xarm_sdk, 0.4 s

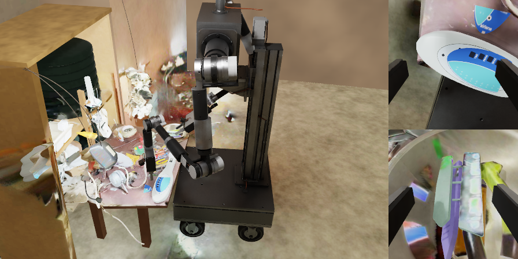R 311 -260 66, 77 4 -63, 6 -100 0, 54. L 367 267 163, 0 0 -100, 30 -95 0, 62. Base. Camera 26 1542 1319, 8 -82 -56, -100 -10 0
right.set_servo_cartesian([311.0, -260.1, 65.9, 179.5, -50.9, 3.5])
right.set_gripper_position(560)
left.set_servo_cartesian([367.2, 267.1, 163.3, 179.8, -0.1, 17.3])
left.set_gripper_position(641)
base.move(0.0, 0.0, 0.0)

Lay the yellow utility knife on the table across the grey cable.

right.set_servo_cartesian([309.5, -203.6, 83.4, 177.0, -43.9, 14.5])
right.set_gripper_position(564)
left.set_servo_cartesian([367.0, 267.4, 162.9, 179.9, -0.1, 17.2])
left.set_gripper_position(644)
